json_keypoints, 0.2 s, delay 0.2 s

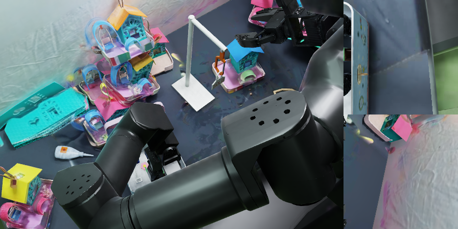R 384 -228 180, 82 12 -56, 14 -99 -2, 82. L 248 231 30, -6 1 -100, 33 94 -1, 17. Camera -22 469 1084, 33 -33 -89, -70 -71 0
{"right": {"points": [285.5, -242.4, 247.5, 376.9, -177.0, 181.2, 390.9, -278.4, 179.5]}, "left": {"points": [254.5, 229.7, 150.0, 253.7, 249.0, 30.1, 241.4, 213.6, 30.4]}}

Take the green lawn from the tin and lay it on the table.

{"left": {"points": [255.1, 228.6, 210.7, 253.7, 245.6, 90.9, 243.8, 216.2, 90.9]}}
